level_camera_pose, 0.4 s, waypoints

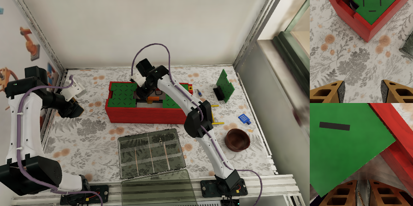R -61 767 551, -36 91 22, 63 6 77, 11. L -310 630 388, 36 87 33, 68 0 -74, 41. Camera 879, 1 84 54, 100 -1 0
R485692388464591522563506577011 L423658347536587533568500426041

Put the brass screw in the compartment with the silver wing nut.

R486693388469592523564503577011 L423657347537587533568499426040
